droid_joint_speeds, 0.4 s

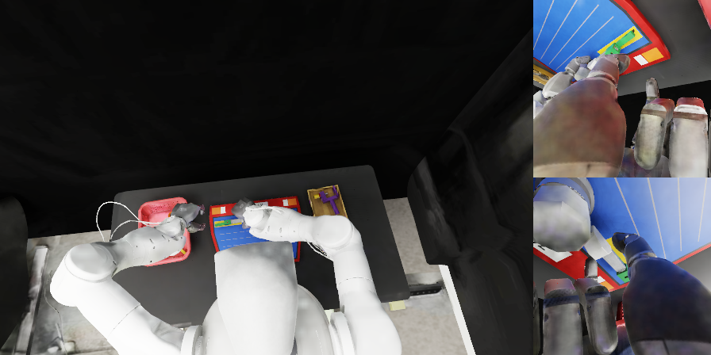R joints 81 -5 -25 61 -94 2 -19, 467 70 42, 1 -1 -100, -94 -34 -1, 34, tips -51 -73 197, -47 -115 197, -26 -77 96, -8 -80 90, 10 -87 79. L joints 120 -45 -68 99 -68 -26 -15, 457 226 122, 5 -19 -98, 99 11 3, 35, tips -49 73 194, -47 116 195, -25 79 99, -6 81 93, 14 87 83. Camera 62 -8 1295, 43 -3 -90, -9 -100 -1

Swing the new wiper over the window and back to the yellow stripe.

[-0.06, 0.18, 0.06, -0.14, 0.04, 0.00, -0.05, 0.63, 0.000, 0.000, 0.000, 0.000, 0.000, 0.000, 0.000, 0.000, 0.000, 0.000, 0.000, 0.000, 0.000, 0.000, 0.000, 0.52, -0.40, -0.31, 0.13, -0.14, 0.24, 0.28, 0.62, 0.000, 0.000, 0.000, 0.000, 0.000, 0.000, 0.000, 0.000, 0.000, 0.000, 0.000, 0.000, 0.000, 0.000, 0.000]
